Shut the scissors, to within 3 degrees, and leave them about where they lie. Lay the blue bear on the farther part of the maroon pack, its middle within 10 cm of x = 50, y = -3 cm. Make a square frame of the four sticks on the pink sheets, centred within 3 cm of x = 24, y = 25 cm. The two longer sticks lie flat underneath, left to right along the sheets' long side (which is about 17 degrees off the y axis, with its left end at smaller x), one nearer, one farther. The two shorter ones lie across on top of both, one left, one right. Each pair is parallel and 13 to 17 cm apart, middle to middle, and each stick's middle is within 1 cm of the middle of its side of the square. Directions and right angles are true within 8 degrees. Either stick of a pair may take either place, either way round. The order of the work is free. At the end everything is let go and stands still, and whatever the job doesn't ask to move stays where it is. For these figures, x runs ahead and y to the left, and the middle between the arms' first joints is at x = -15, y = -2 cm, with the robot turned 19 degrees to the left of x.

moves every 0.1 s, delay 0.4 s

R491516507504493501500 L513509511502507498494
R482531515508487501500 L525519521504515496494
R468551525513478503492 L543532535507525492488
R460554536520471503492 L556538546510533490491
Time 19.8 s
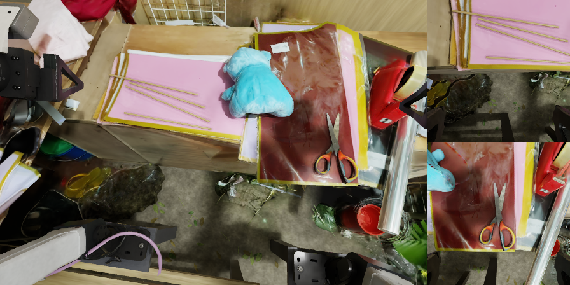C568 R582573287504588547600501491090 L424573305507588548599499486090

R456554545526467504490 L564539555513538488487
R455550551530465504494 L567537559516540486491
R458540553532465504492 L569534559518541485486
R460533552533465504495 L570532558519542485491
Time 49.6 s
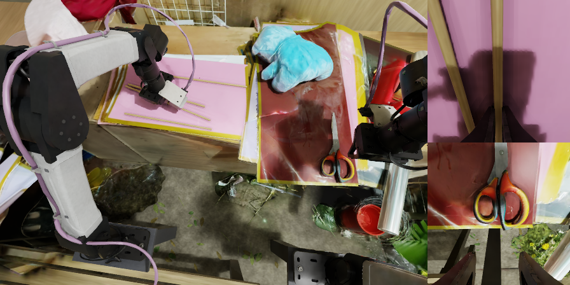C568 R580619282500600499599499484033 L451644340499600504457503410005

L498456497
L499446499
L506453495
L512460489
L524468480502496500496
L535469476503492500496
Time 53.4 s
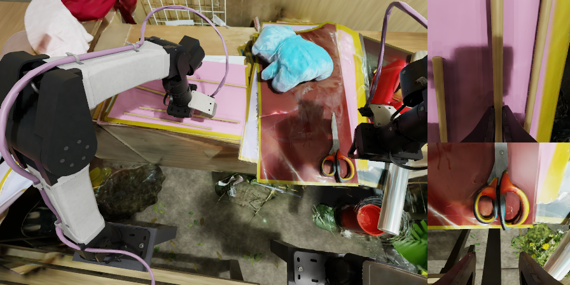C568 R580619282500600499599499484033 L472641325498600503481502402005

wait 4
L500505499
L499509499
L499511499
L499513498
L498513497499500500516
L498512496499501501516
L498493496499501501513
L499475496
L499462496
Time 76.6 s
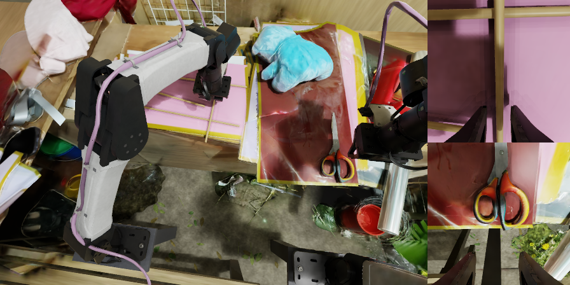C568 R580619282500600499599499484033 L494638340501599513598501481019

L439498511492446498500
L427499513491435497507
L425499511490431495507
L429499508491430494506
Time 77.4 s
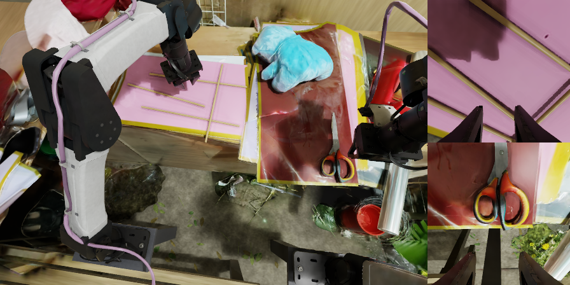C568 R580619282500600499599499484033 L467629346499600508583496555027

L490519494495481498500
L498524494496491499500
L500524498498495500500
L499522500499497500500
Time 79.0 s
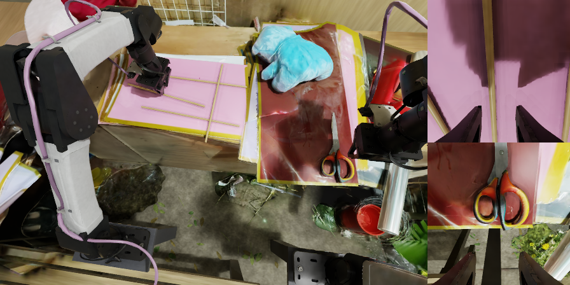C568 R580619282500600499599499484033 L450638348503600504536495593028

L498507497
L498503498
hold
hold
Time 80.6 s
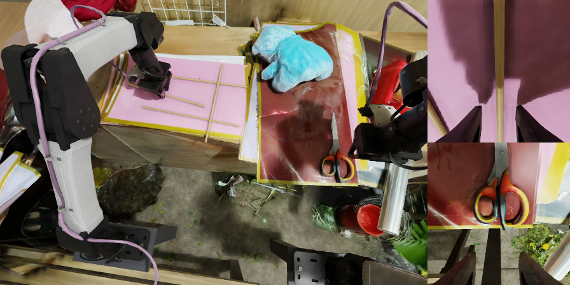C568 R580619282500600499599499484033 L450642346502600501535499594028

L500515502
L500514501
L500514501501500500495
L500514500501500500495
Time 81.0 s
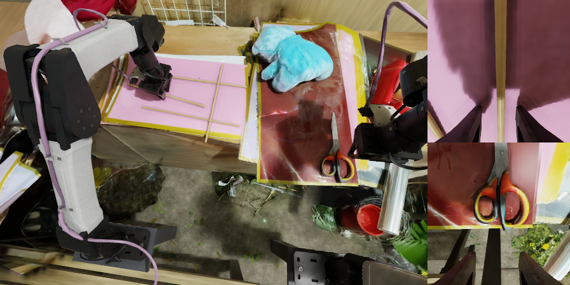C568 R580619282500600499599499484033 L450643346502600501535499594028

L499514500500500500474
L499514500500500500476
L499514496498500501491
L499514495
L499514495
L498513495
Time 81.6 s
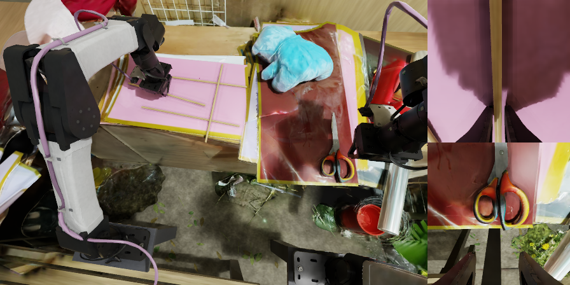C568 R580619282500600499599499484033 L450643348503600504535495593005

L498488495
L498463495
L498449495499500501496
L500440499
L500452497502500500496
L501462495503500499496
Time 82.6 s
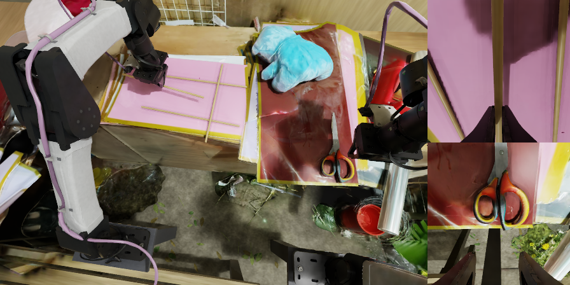C568 R580619282500600499599499484033 L450632348502600502535498594005

L511474502508564503496
L511474504508570504496
L511475505508573504496
L510474506508574504496
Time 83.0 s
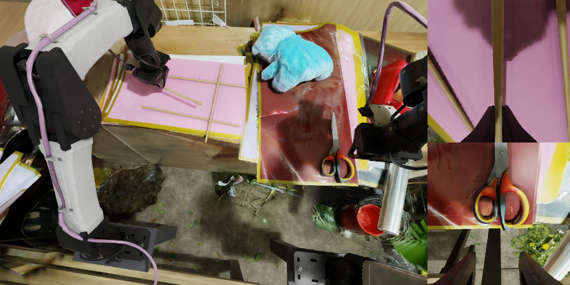C568 R580619282500600499599499484033 L452632346501600500559499581005

L509476506508564503496
L508478507507554501496
L506487507505536500496
L505495507504522500496
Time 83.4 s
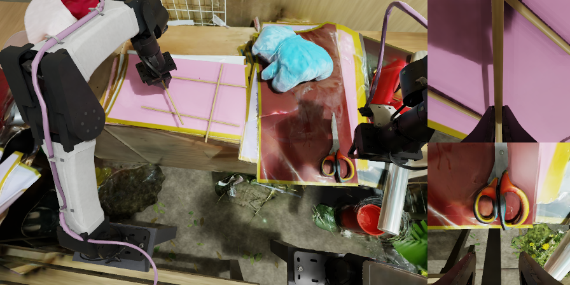C568 R580619282500600499599499484033 L454632346499600500596501527005

L505503507504512499496
L505511507504507499496
L504514506503505499496
L505513506503503499496
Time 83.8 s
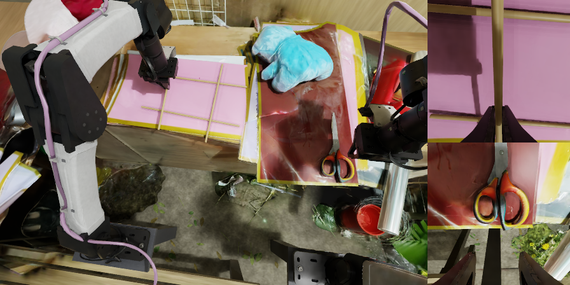C568 R580619282500600499599499484033 L455632346498600501599502487005

L505508508504503498496
L505505507504502498496
L505502506504502498496
L505499506504502498496
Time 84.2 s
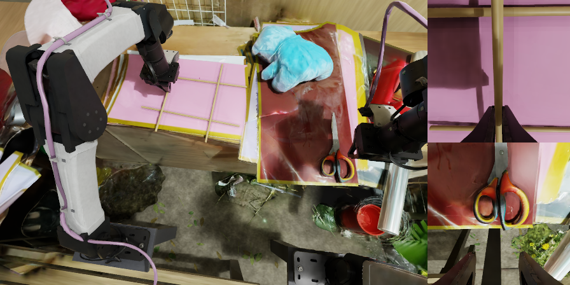C568 R580619282500600499599499484033 L455636346498600501598502482005

L505497506503502499496
L505495506503501499496
L505494506503501499496
L505494506503501498496
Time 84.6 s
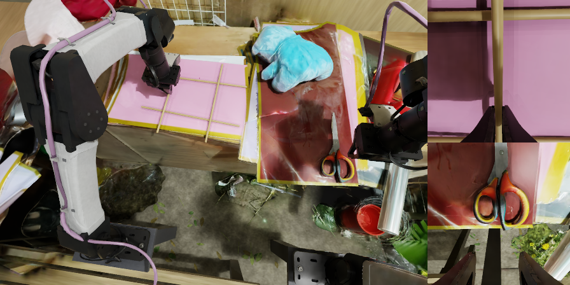C568 R580619282500600499599499484033 L455639346498600501598502482005

L505494506503501498496
L504494506503501498496
L503494505503501499496
L502496503
L502496502
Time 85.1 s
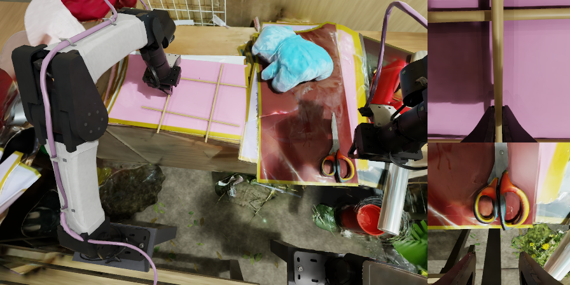C568 R580619282500600499599499484033 L456639346498600502598502481005

L501497501
L500497500
L500497500
L500497500
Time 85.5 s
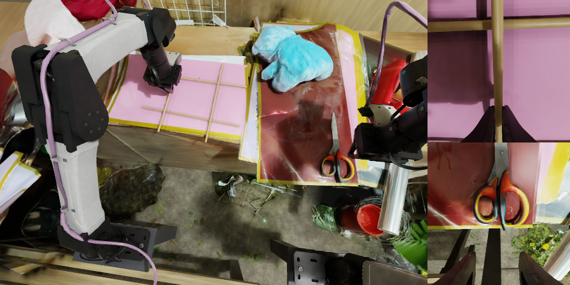C568 R580619282500600499599499484033 L456638347498600504598502480005

L499497500
L499497500
L500497500
L499497500
L500497500
L500497500
L500501498
L501504497
L500507497
L500508497
L500507498
L501505498
L501504498
L500503497
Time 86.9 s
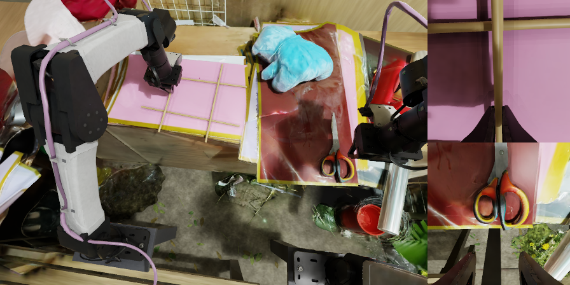C568 R580619282500600499599499484033 L456639347499600504598502480005

L500503497499499500516
L500503497499499500516
L500490497500499500513
L500477497
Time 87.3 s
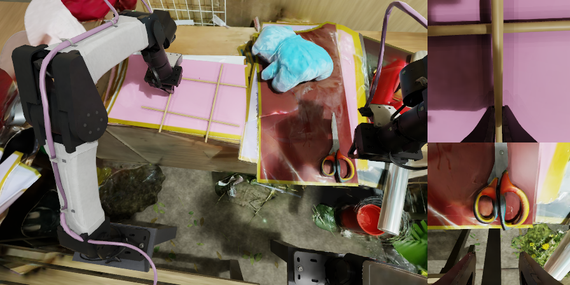C568 R580619282500600499599499484033 L457640348499600505598502480005

L499464497
L498455498
L490448491
L481446482
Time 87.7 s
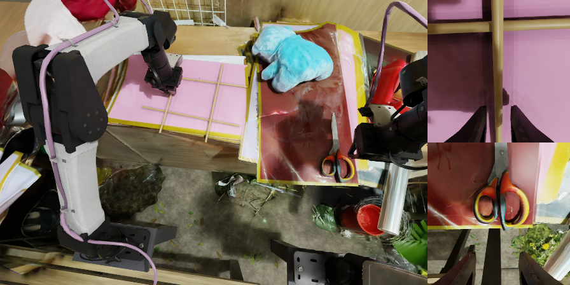C568 R580619282500600499599499484033 L457639347499600504598502480019

L471442472
L465440468
L472460475497500501500
L483481483496501501500
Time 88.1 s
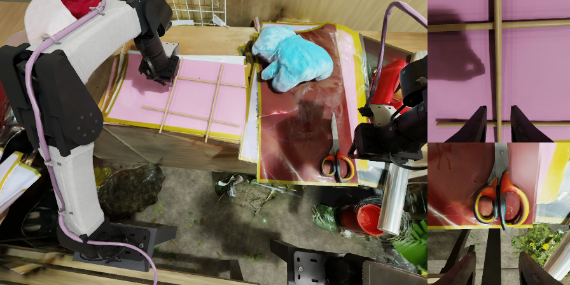C568 R580619282500600499599499484033 L456625346499600507598502480019

L493500491495501501500
L497507496495501501500
L498507498496501501500
L498507499496501501500
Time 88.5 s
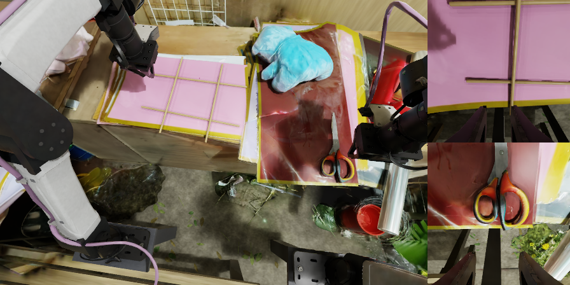C568 R580619282500600499599499484033 L447608339500600509598502482019

L499507501497500501500
L499507502
L500506501
L500503500
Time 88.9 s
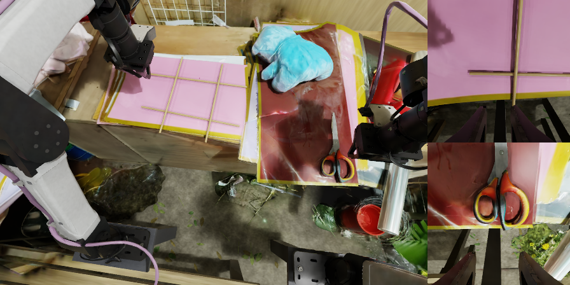C568 R580619282500600499599499484033 L447608338499600507598502480019

hold
hold
hold
hold
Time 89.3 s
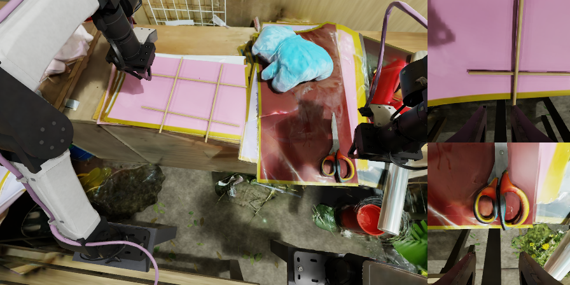C568 R580619282500600499599499484033 L447610338498600504598502480019

hold
hold
hold
hold
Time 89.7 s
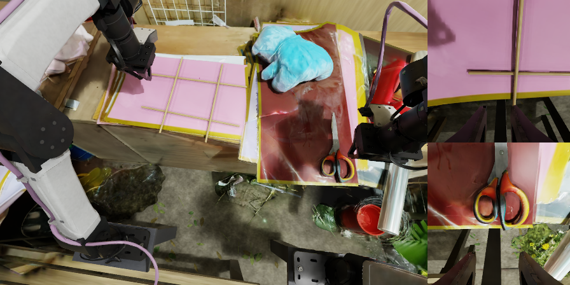C568 R580619282500600499599499484033 L447610338498600505598502480019

hold
hold
hold
hold
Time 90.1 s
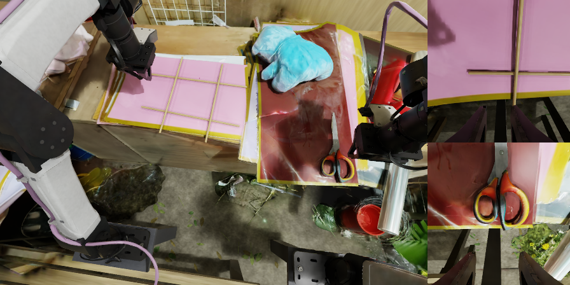C568 R580619282500600499599499484033 L447610338498600505598502480019

hold
hold
hold
hold
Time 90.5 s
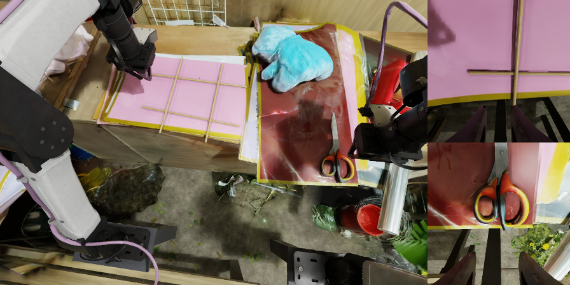C568 R580619282500600499599499484033 L447610338498600505598502480019

done
